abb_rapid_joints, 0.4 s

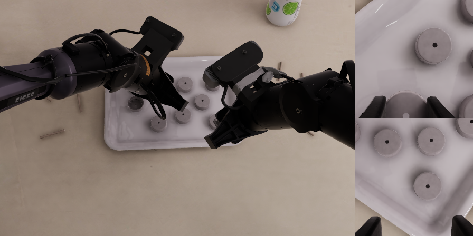R joints 34 97 -50 13 27 -18, 290 -93 106, 31 29 -90, 64 -77 -3, 43. L joints -39 114 -71 4 25 -3, 371 32 55, 36 -27 -89, -60 -80 0, 28. Camera 6 -1 696, 42 -1 -91, 4 -100 3
T_ROB_R: MoveAbsJ [33.6,96.6,-50.1,12.9,27.2,-17.8], vmax, fine, tool0;
T_ROB_R: g_MoveTo 43.2;
T_ROB_L: MoveAbsJ [-39.4,114.2,-71.3,3.7,25.2,-3.0], vmax, fine, tool0;
T_ROB_L: g_MoveTo 27.8;

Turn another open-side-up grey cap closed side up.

T_ROB_R: MoveAbsJ [34.0,96.0,-49.0,11.4,25.7,-17.0], vmax, fine, tool0;
T_ROB_R: g_MoveTo 44.3;
T_ROB_L: MoveAbsJ [-39.5,114.6,-70.5,4.3,24.0,-3.8], vmax, fine, tool0;
T_ROB_L: g_MoveTo 21.1;
